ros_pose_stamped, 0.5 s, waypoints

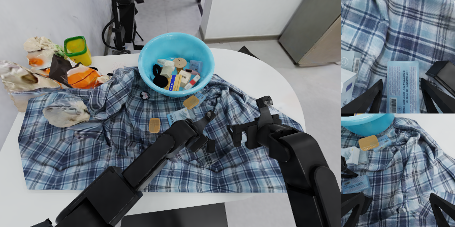R 433 -214 125, 68 19 -71, 27 -96 0, 99. L 438 -80 14, 30 -39 -87, -79 -61 0, 58. Base. Camera 219 24 568, 50 0 -87, 0 -100 0
right_pose: {position: {x: 0.4326, y: -0.2138, z: 0.1254}, orientation: {x: -0.916, y: -0.124, z: -0.378, w: 0.051}}
right_gripper: {position: 0.0992}
left_pose: {position: {x: 0.4380, y: -0.0797, z: 0.0136}, orientation: {x: 0.868, y: -0.426, z: 0.231, w: 0.113}}
left_gripper: {position: 0.0577}
base: {forward: 0.0000, left: 0.0000, turn_left: 0.000}

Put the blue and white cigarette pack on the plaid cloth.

right_pose: {position: {x: 0.4328, y: -0.2137, z: 0.1255}, orientation: {x: -0.916, y: -0.124, z: -0.378, w: 0.051}}
left_pose: {position: {x: 0.4319, y: -0.0775, z: 0.0322}, orientation: {x: 0.868, y: -0.431, z: 0.220, w: 0.109}}
left_gripper: {position: 0.0597}
base: {forward: -0.0003, left: 0.0000, turn_left: 0.000}
